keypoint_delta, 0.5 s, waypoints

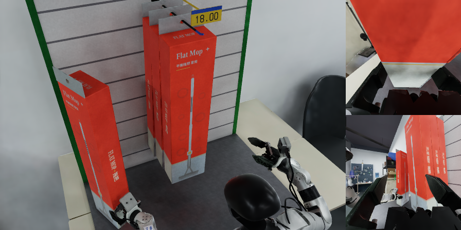R 251 733 763, -83 -55 3, 2 3 100, 81. L -241 995 730, -70 27 67, 69 0 72, 75. Camera 1104, -2 61 79, 100 3 0

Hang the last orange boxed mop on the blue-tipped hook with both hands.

R500500500500500495500500504 L506501474524499504531500547
